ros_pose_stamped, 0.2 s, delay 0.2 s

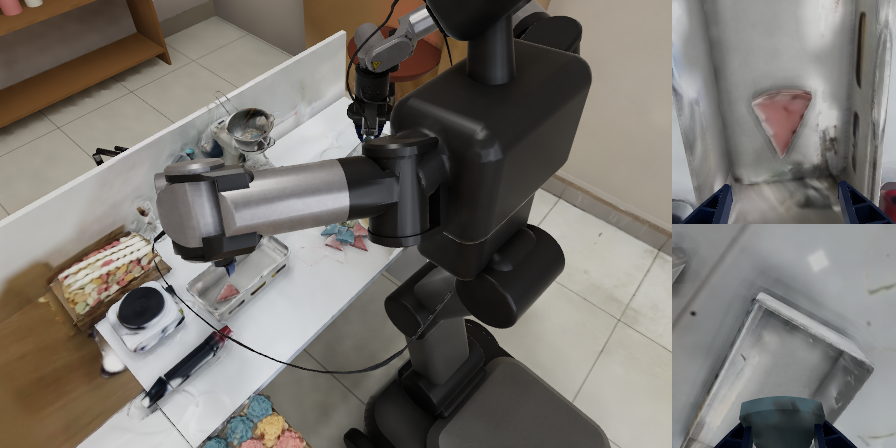R 395 -170 148, 0 -1 -100, 74 67 -1, 28. L 339 389 122, -1 0 -100, -100 -7 1, 50. Camera -276 610 1011, 45 -44 -77, -70 -72 0
right_pose: {position: {x: 0.3953, y: -0.1697, z: 0.1482}, orientation: {x: -0.405, y: -0.914, z: 0.004, w: 0.000}}
right_gripper: {position: 0.0282}
left_pose: {position: {x: 0.3388, y: 0.3891, z: 0.1217}, orientation: {x: 0.732, y: -0.681, z: -0.002, w: 0.003}}
left_gripper: {position: 0.0504}

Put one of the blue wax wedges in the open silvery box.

right_pose: {position: {x: 0.4002, y: -0.1857, z: 0.1514}, orientation: {x: -0.409, y: -0.913, z: -0.001, w: -0.001}}
right_gripper: {position: 0.0210}
left_pose: {position: {x: 0.3387, y: 0.3892, z: 0.1216}, orientation: {x: 0.732, y: -0.681, z: -0.002, w: 0.003}}
left_gripper: {position: 0.0506}
